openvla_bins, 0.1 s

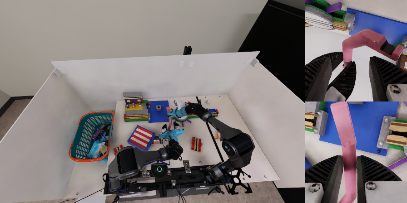R 132 108 858, -45 28 85, 88 1 47, 17. L 123 167 808, 3 -36 93, -96 24 12, 46. Camera 866, -1 -62 -79

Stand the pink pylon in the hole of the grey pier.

128 128 128 128 128 128 4 130 128 128 128 126 132 129
